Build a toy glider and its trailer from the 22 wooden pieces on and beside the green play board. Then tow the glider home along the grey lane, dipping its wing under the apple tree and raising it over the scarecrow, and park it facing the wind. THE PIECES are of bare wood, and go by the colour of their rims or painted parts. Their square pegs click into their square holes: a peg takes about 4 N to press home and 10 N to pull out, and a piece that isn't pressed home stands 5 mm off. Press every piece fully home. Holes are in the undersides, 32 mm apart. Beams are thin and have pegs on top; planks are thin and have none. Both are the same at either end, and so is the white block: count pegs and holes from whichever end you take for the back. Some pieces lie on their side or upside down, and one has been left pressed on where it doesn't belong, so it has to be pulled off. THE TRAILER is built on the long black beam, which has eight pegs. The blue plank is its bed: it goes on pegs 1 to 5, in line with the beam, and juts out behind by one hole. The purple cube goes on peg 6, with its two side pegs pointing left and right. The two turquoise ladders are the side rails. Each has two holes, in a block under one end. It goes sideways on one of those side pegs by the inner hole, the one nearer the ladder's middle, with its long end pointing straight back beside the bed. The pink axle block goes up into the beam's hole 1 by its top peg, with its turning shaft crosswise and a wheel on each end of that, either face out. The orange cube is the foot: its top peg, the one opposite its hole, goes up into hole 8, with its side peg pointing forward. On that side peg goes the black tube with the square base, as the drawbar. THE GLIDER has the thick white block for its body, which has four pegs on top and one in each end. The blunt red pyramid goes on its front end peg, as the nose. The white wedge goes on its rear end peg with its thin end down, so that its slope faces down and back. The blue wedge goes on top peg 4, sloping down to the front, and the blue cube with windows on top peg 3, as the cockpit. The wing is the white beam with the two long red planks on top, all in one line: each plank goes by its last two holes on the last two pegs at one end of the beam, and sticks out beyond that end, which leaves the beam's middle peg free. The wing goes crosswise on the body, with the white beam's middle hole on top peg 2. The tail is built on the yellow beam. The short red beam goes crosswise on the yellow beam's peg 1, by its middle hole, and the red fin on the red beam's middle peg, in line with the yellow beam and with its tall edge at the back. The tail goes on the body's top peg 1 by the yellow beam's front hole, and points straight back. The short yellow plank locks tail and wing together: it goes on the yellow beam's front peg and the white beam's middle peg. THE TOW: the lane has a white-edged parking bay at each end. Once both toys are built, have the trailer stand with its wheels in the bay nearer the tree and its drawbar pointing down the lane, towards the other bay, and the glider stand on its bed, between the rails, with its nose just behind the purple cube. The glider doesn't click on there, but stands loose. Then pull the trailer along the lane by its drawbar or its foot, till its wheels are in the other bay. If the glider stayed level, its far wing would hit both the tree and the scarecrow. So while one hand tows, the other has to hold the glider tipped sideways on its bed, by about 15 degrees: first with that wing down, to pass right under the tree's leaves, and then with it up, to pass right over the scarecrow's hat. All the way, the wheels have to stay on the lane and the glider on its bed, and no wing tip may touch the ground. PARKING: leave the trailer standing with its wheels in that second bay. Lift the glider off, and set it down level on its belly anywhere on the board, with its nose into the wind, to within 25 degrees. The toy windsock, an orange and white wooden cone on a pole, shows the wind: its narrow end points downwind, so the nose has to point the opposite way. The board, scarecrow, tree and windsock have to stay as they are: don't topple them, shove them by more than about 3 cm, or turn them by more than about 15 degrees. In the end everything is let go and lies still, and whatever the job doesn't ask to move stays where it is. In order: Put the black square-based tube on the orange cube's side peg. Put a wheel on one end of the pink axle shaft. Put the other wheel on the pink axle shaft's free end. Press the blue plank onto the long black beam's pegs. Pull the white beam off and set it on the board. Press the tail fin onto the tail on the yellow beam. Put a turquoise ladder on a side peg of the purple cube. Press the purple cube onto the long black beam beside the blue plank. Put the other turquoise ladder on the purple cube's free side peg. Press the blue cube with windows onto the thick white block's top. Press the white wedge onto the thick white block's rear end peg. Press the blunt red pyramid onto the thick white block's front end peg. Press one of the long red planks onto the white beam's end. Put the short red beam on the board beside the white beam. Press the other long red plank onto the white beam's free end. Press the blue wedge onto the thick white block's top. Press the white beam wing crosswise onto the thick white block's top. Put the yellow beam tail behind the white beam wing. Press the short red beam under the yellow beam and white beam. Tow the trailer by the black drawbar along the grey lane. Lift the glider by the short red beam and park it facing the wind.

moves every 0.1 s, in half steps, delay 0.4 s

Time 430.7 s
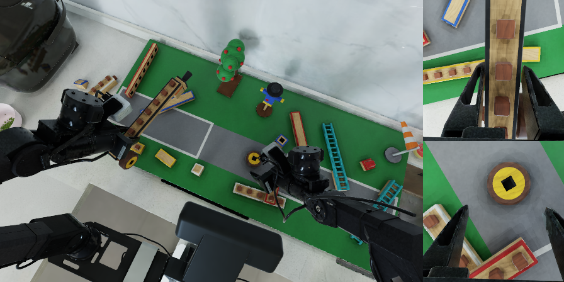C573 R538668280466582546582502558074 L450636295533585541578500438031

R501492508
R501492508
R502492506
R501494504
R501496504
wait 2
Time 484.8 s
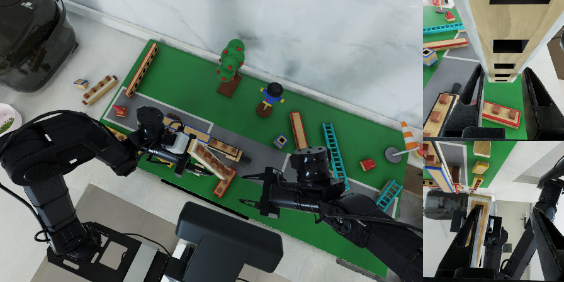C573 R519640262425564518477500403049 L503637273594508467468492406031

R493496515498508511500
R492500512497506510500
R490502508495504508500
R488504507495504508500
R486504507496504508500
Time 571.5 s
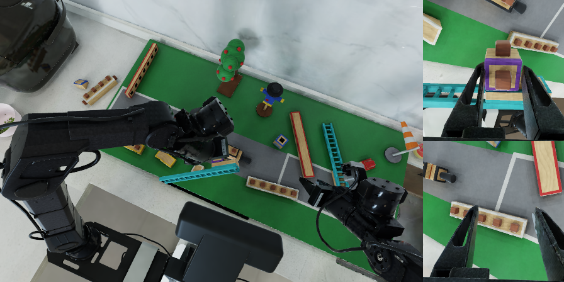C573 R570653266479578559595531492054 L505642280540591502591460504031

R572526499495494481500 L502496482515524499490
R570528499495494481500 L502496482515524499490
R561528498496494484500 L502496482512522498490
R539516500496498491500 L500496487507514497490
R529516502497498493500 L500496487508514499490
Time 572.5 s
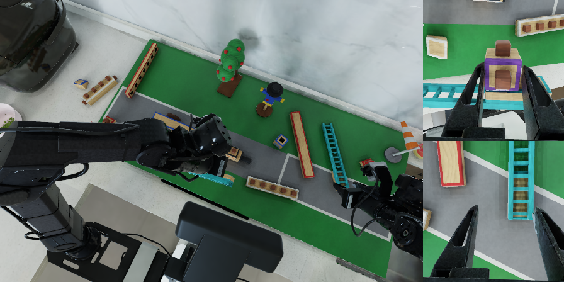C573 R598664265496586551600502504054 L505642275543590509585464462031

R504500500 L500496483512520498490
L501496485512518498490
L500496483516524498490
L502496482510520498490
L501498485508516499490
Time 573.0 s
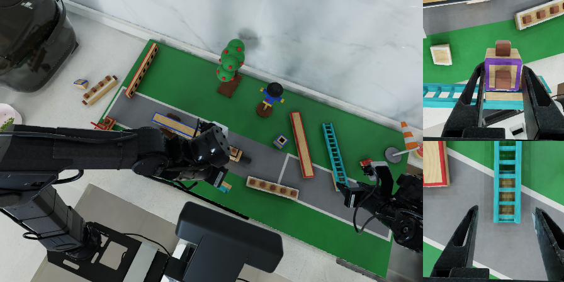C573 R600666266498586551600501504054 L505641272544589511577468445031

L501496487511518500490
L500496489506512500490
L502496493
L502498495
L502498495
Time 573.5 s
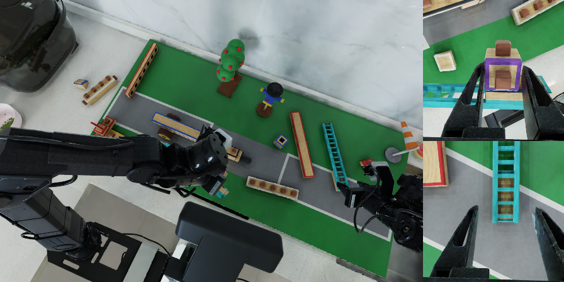C573 R601666266498586551600500504054 L504641270546588513567475430031

L500498496
hold
hold
hold
hold
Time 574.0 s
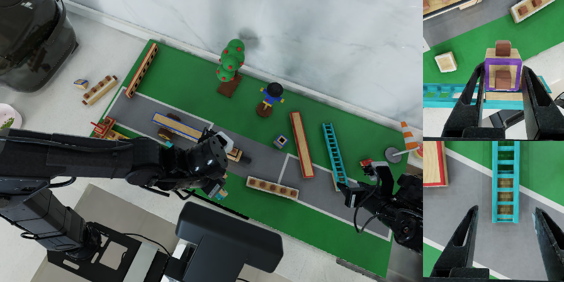C573 R601666266498586551600500504054 L504641269546588513566475429031

hold
R499514509
R498526518497500499500
R497536520
R494536524498498501500
R494532519
R493526515
R493516511
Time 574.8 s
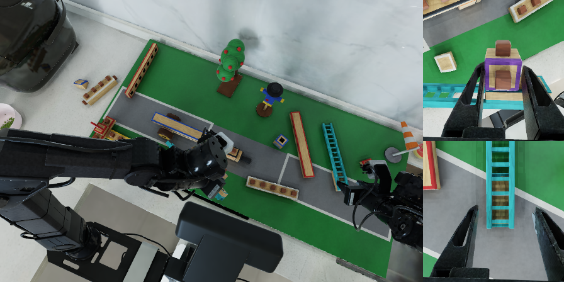C573 R602669268499586550600499503054 L504641269547588513566475429031

R495508508
R495502504501500502460
R494502502501500502460
R494500502500500500460
R494500500501500502469
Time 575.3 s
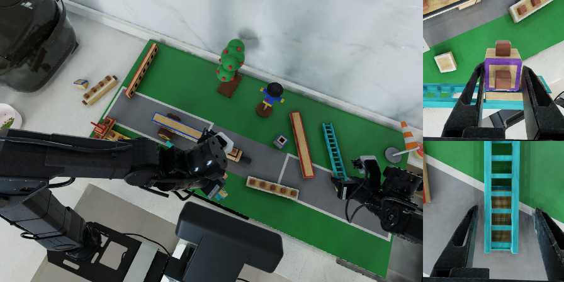C573 R602675271499587550600498504047 L504641269547588513566475429031

R494500500501500502469
R496500501500500500469
R489478498499500503490
R481454494496498508490
R460432485493494515490
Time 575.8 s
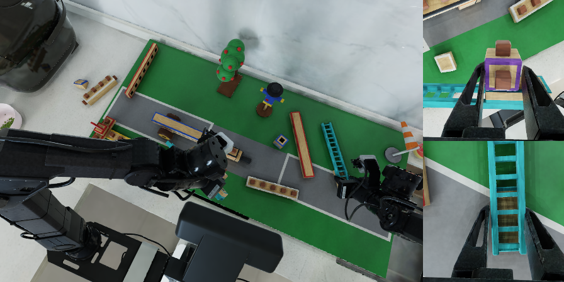C573 R602675272500586550600498504032 L504641269547588513566475429031

R444418481493492522490
R430418477489490528490
R425422477488490530490
R423430482486490531490
R423434482486490531490
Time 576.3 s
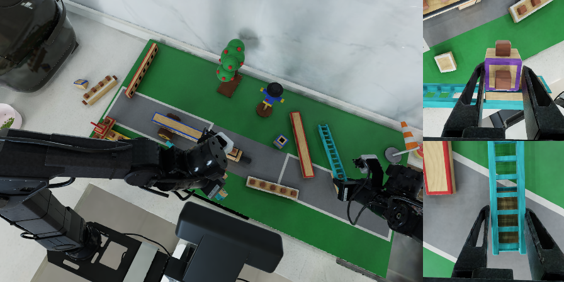C573 R592664267486589542599513507032 L504641269547588513566475429031

R428444491487490528490
R432450496488490526490
R449464500493492520490
R447470501491494522490
R439472502486492526490
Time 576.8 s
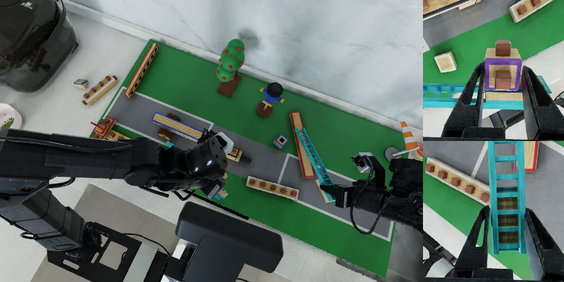C573 R573649262459587528591540511032 L504641269547588513566475429031

R450478504491492521490
R450482508491492521490
R438478511486492525490
R449484511488492519490
R448488515491492521490
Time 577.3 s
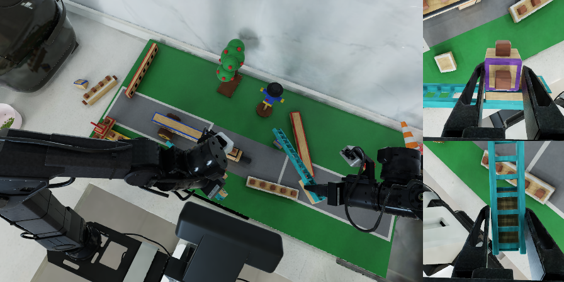C573 R561642262442580519582556512032 L504641269547588513566475429031

R437486519488492526490
R447490518491492521490
R448494520488492519490
R439492525488492524490
R445496525491492521490
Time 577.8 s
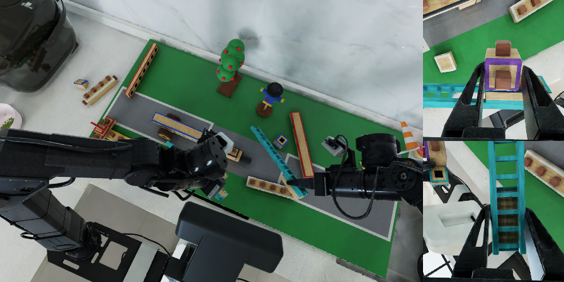C573 R546638264427568507568573509032 L504641269547588513566475429031

R446500527488494519490
R439498531488494524490
R441502531491492522490
R449508523491492516490
R456504521492494514490
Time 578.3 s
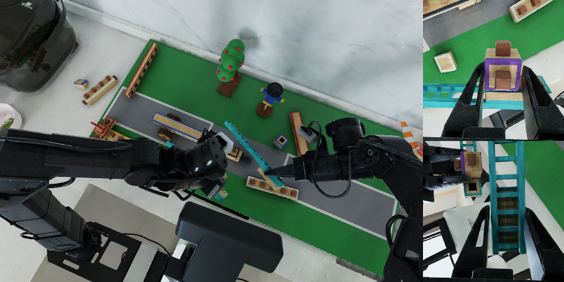C573 R533637270416554496554584504032 L504641269547588513566475429031

R461502517494496513490
R469502514495498510490
R476502511497498510490
R480500510498498507490
R487500505
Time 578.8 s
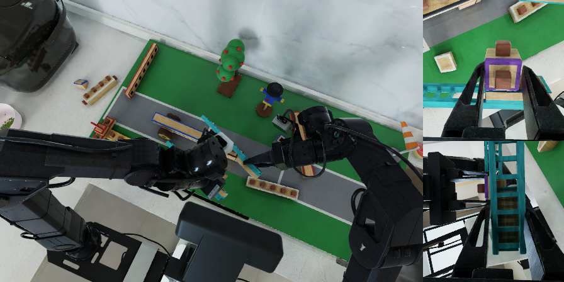C573 R521638276409540488540592500032 L504641269547588513566475429031

R489500498
R488500496501498504490
R488500492
R486498492
R491498493
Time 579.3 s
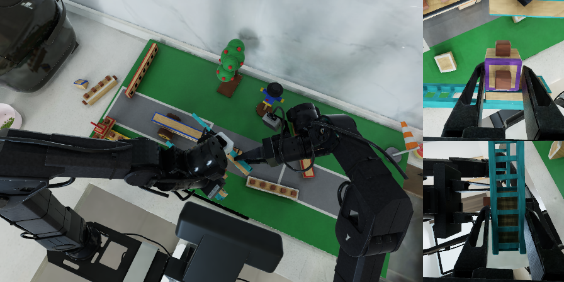C573 R516639277408536486536593498032 L504641269547588513566475429031

R496494495
R501494497
R502494499
R500494500
R500494500
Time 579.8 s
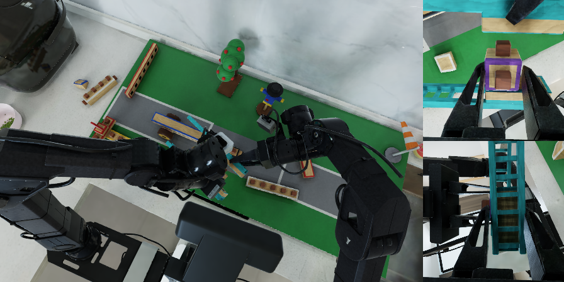C573 R514640276407535485535594499032 L504641269547588513566475429031

R501496502
R500498500
hold
hold
R496500495493500498490
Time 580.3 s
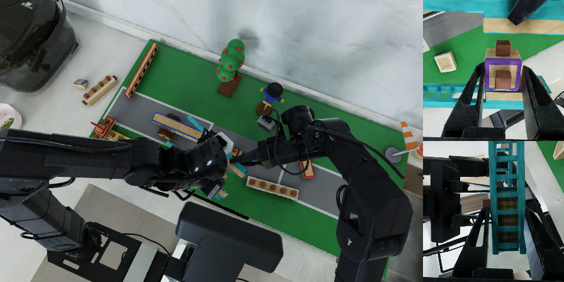C573 R514639276407535485535594499031 L504641269547588513566475429031

R492498490486498497490
R493500492490498497490
R495502498
R494508496
R493508492
R493504492
R495502493
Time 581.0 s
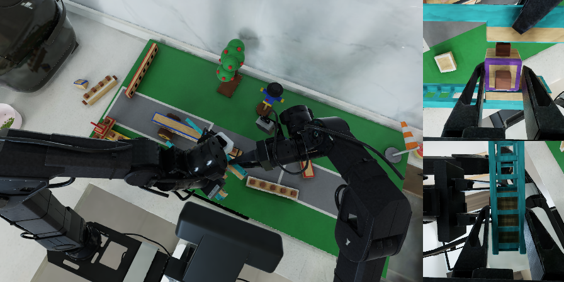C573 R513638275408534483536593494031 L504641269547588513566475429031

R495502493
R495502493
R495502493
R496500495
R496500495
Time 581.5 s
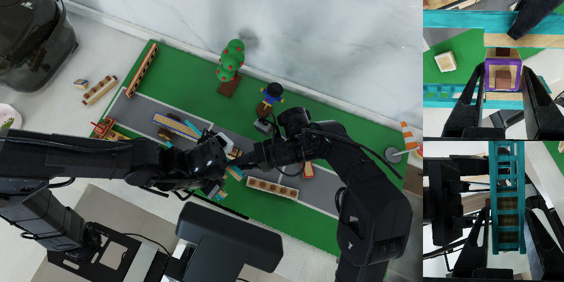C573 R512639274408535483536593494031 L504641269546588512566475429031

R496500495
R496500495
R496500495
R497500497
L503498503
L503498503
L503498501
L503498501
L503498503
L503498503
R507498506 L503498501
R514496514
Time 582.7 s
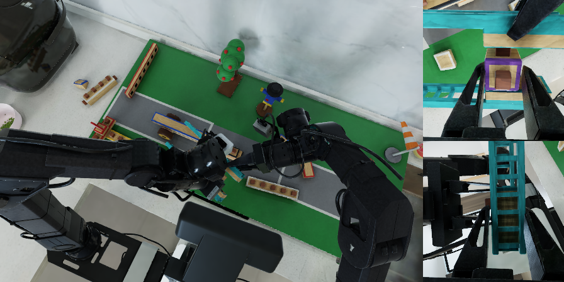C573 R512639273408535483537593494031 L504641268546588512565475428031

R515498516
R514504514
R513506512504502500490 L497502499
R510506509 L497504497
R506508504 L497504497
R503508503 L497504497
R502508499 L497502497
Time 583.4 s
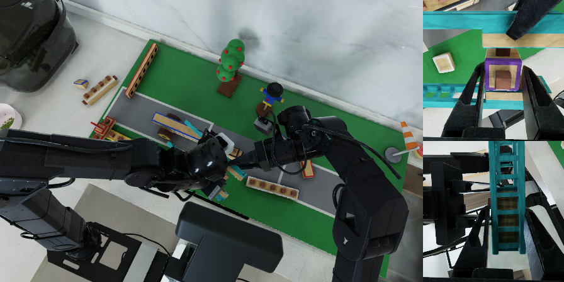C573 R513638274408534481536593494031 L505640269547587513565475428031

R501506497
R499504498
R499504498
R499504496
R501504497 L503498503
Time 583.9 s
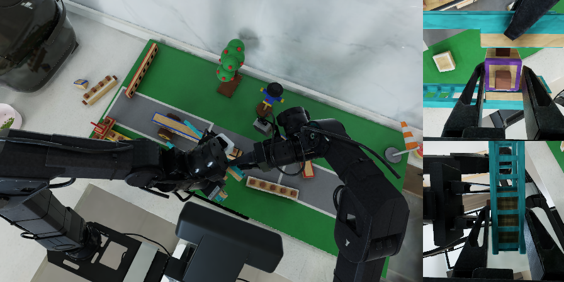C573 R512639273408534482535593494031 L504641268546588512565475428031

R501502497 L503496503
L503496503
L503496503
L503498503
L503498503
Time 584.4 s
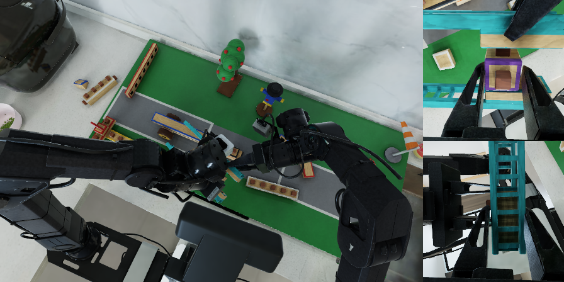C573 R511639273408534483536593495031 L504641268546588511565476428031

L503498503
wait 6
R509498507
R516496515
R515500516
R513506512 L494504500
R514508510500502496490 L493504498
R511508507 L493504498
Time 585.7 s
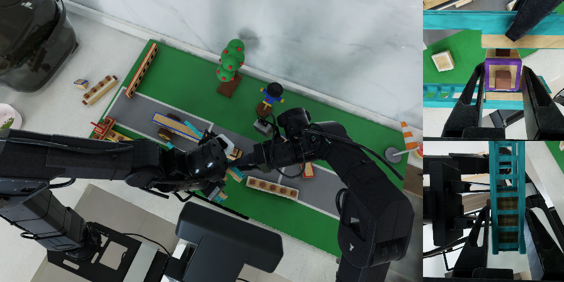C573 R513638273408535482536593495031 L505641268548587512565474428031

R504506505 L493504498
R501504502 L494504496
R500504500 L496504495
R503502503 L497504497
R503502503 L497502497
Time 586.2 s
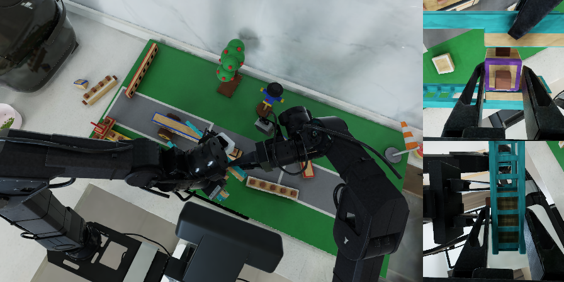C573 R513639273408535481536593492031 L505640269547587512565475429031

R501502502 L497502497
R500502500
hold
R503500503
R504500505
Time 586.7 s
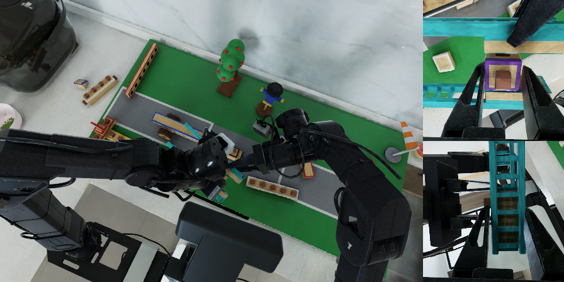C573 R512640272408535482537593493031 L505641268547588512565475428031

R504500505
R504500505
R504500505
R504498505
R504498505
R503500503
R503500503
R503500503
hold
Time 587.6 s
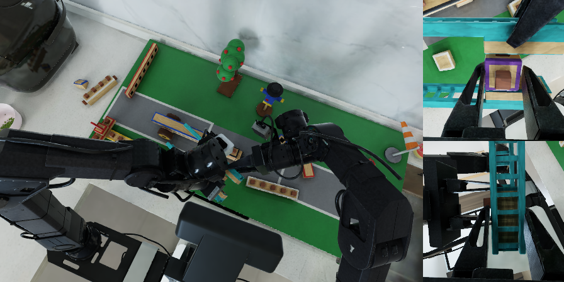C573 R511640272408536482537593494031 L504641268546588512565475428031

R499502498 L503498503501498497490
R495504493498500501490 L505494509
R495504491 L505492509500498496490
R491504488496496501490 L509488512502496495490
R489504487496496501490 L509488514502496495490
R488506485494496500490 L510486515504496492490
R487508483494496500490 L510486515504496492490
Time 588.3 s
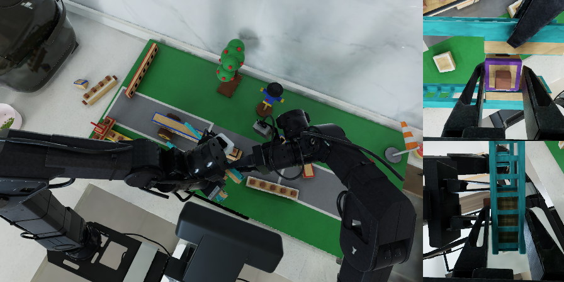C573 R512639272408536483537593494031 L505641268547587512565475428031

R491506486496496500490 L510486515502494493490
R491506486496496500490 L510486515502494493490
R491506486496496500490 L510486515504496492490
R491504486496496500490 L510486515502494493490
R491504486496496500490 L510486515502494493490
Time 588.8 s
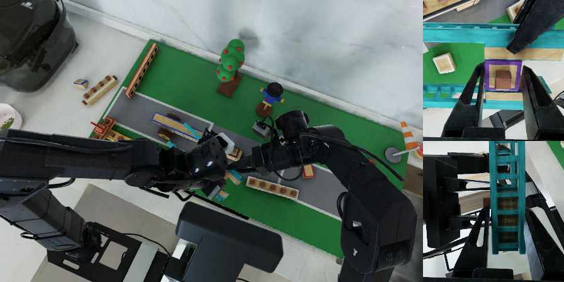C573 R511639271408535483536593494031 L505640269547587513565475428031

R491504486496496500490 L509486514502496495490
R491506486496496500490 L509486514502496495490
R491506486494496500490 L509488514502494495490
R491508486494496500490 L509490514502494493490
R491508486494496500490 L509490514502494493490
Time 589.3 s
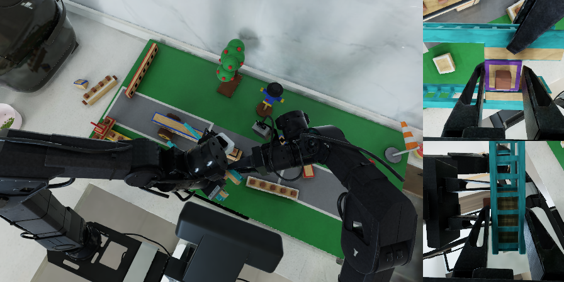C573 R511639272408535483536593494031 L505640269547587513565475428031

R491508486494496500490 L509490514502496495490
R491508486493496498490 L509488514502496495490
R491508486493496498490 L509488514502494495490
R491508486494496500490 L509490514502494493490
R491508486496496500490 L509490514504494492490
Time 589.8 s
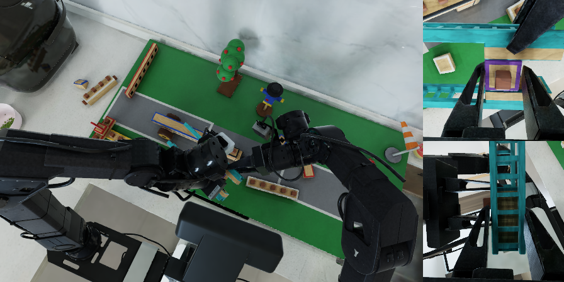C573 R511639272408535483536593494031 L505640269547587513565475428031

R491508486494496500490 L509490514504496494490
R491506486494496500490 L509488514502496495490
R491506486496496500490 L509488514502496495490
R491506486496496500490 L509488514502496495490
R491506486496496500490 L509488514502494495490
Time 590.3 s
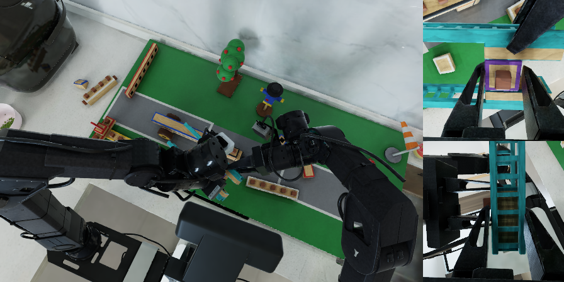C573 R511639272408535483536593494031 L505640269548587513565475428031

R496502495497498499490 L506498504501498497490
R503498503500500500490 L500506496500502500490
R503498501500500500519 L501506497
R500500500501500502519 L499504496
R498502501501500502515 L499506496
